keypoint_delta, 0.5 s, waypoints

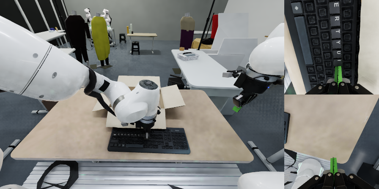R 452 361 366, 0 100 0, 94 0 34, 0. L 31 546 343, 0 100 5, 3 -5 100, 0. Camera 574, 1 61 79, 100 -2 0

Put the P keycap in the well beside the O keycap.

R500500500495500498504500501 L485451526510499524489501476
